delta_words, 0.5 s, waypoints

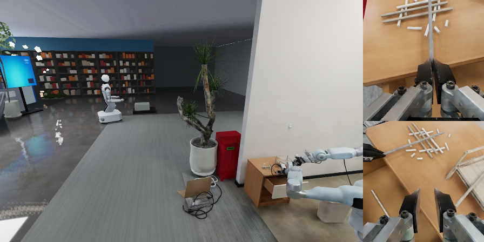R 1119 1005 1559, -57 69 45, 44 -21 87, 19. L 982 1081 1537, -9 60 79, 99 15 1, 4. Camera 1481, 0 32 95, 100 0 0

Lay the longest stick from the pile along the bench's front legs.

R left 18 down 7 near 1 tipaway 8 ccw 28 tipright 2 open 1 L left 35 up 6 near 44 tipaway 6 cw 29 tipleft 18 close 4
